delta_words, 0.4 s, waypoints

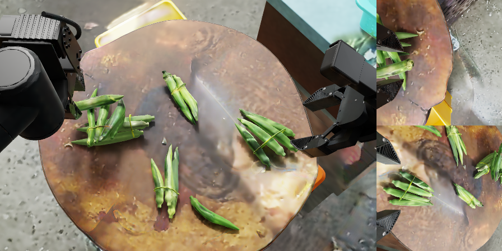R 199 683 303, -47 86 19, 38 0 93, 74. L -216 739 375, -1 99 10, 5 -10 99, 46. Camera 957, 0 92 40, 100 0 0

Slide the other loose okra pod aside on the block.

R right 0 open 1 L right 1 down 14 away 1 tipnear 1 tipleft 1 close 1
